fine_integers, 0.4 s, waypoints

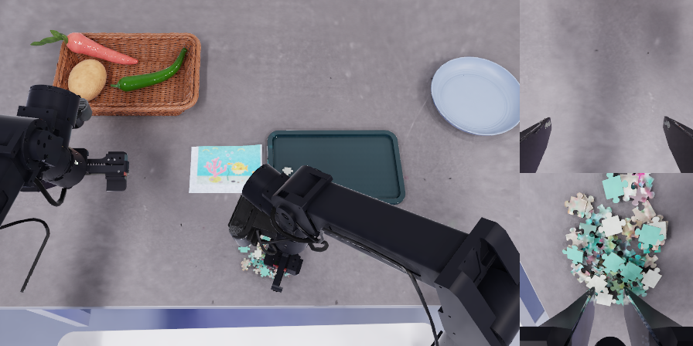R 200 -64 36, -11 7 -99, 93 -34 -13, 22. L 312 264 139, 24 0 -97, -1 -100 0, 87. Camera -4 -3 848, 41 -2 -91, -3 -100 1
19987,-6430,3617,-24766,-17251,727,2180,31171,26417,13875,-31193,176,-3723,8685

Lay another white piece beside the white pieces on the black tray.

18926,-6214,3861,-24847,-17025,627,2154,31175,26410,13889,-31181,176,-3726,8780
